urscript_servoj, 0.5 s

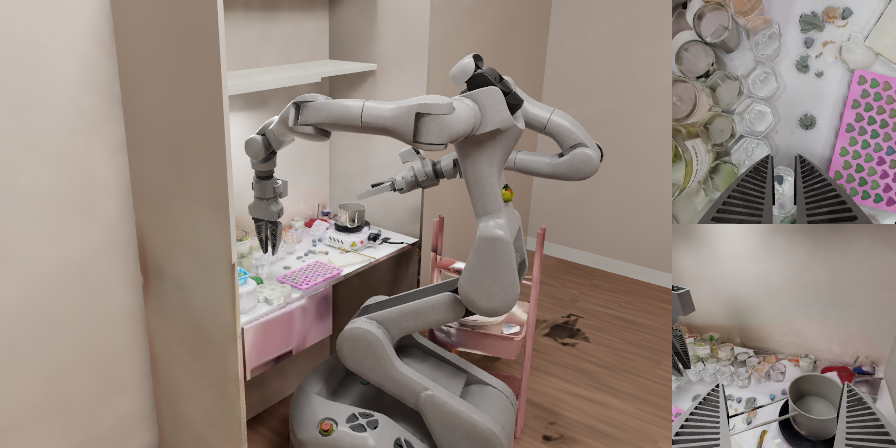R joints -143 4 8 -166 6 -25 6, 353 -262 205, 92 -1 -38, -2 -100 -2, 119. L joints -23 10 116 -64 -41 39 -56, 571 6 72, 1 -8 -100, -99 10 -2, 23. Camera -301 1666 836, 35 -87 -34, -93 -37 0
servoj([-2.4886, 0.0763, 0.1443, -2.8900, 0.0987, -0.4426, 0.1068]) # right
rq_move(2) # right
servoj([-0.4083, 0.1660, 2.0292, -1.1225, -0.7122, 0.6884, -0.9757]) # left
rq_move(207) # left

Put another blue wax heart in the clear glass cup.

servoj([-0.3817, 0.0715, 1.9405, -1.1959, -0.7849, 0.8529, -0.8314]) # left
rq_move(202) # left
